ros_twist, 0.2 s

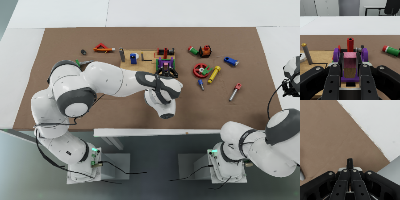R 267 -706 142, 0 1 -100, -70 -72 -1, 0. L 465 -73 138, 98 -3 -18, -3 -100 0, 24. Camera -179 1 1049, 42 2 -91, 0 -100 -2

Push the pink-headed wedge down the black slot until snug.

right_twist: {linear: {x: 0.000, y: 0.000, z: 0.000}, angular: {x: 0.00, y: 0.00, z: 0.00}}
right_gripper: {position: 0.000}
left_twist: {linear: {x: 0.002, y: 0.000, z: -0.030}, angular: {x: 0.01, y: 0.00, z: 0.00}}
left_gripper: {position: 0.000}
